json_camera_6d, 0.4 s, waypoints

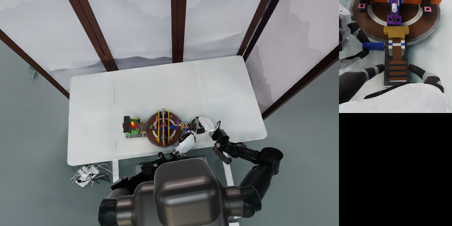R 139 76 1255, -72 27 64, -5 -94 34, 36, tips -31 127 185, -37 178 193, -34 130 137, -57 133 135, -75 133 133. L 105 126 1243, -5 -40 92, 100 -9 2, 13, tips 46 133 179, 52 163 188, 48 129 136, 70 130 131, 89 132 128. Camera 1244, -2 -36 -93
{"right": {"position": [0.139, 0.076, 1.255], "rotation": [-0.692, -0.209, -0.690, -0.052, -0.940, 0.337], "gripper": 0.036, "thumb": [-0.031, 0.127, 0.185], "index": [-0.037, 0.178, 0.193], "middle": [-0.034, 0.130, 0.137], "ring": [-0.057, 0.133, 0.135], "little": [-0.075, 0.133, 0.133]}, "left": {"position": [0.105, 0.126, 1.243], "rotation": [-0.074, -0.914, -0.400, 0.996, -0.090, 0.020], "gripper": 0.013, "thumb": [0.046, 0.133, 0.179], "index": [0.052, 0.163, 0.188], "middle": [0.048, 0.129, 0.136], "ring": [0.070, 0.130, 0.131], "little": [0.089, 0.132, 0.128]}}

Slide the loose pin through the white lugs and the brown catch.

{"right": {"position": [0.139, 0.076, 1.254], "rotation": [-0.692, -0.209, -0.691, -0.053, -0.940, 0.337], "gripper": 0.041, "thumb": [-0.031, 0.128, 0.185], "index": [-0.037, 0.178, 0.193], "middle": [-0.034, 0.130, 0.137], "ring": [-0.057, 0.133, 0.135], "little": [-0.075, 0.133, 0.133]}, "left": {"position": [0.104, 0.119, 1.245], "rotation": [-0.077, -0.913, -0.400, 0.996, -0.092, 0.020], "gripper": 0.000, "thumb": [0.046, 0.133, 0.179], "index": [0.052, 0.163, 0.188], "middle": [0.048, 0.129, 0.136], "ring": [0.069, 0.130, 0.131], "little": [0.089, 0.132, 0.128]}}
